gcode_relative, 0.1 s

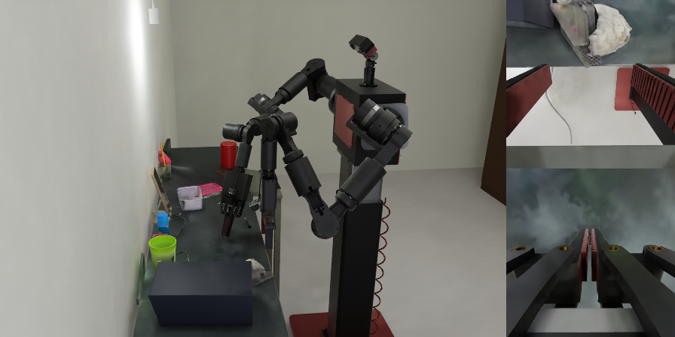R 490 226 33, 26 36 -90, 81 -59 0, 3. L 376 471 121, 1 2 -100, -1 -100 -2, 86. Camera 548 1776 839, -9 -93 -34, -100 10 0

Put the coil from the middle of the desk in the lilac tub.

T1 G91 G1 X0.4 Y-1.2 Z4.8 A0.0 B0.1 C0.0 S0.0
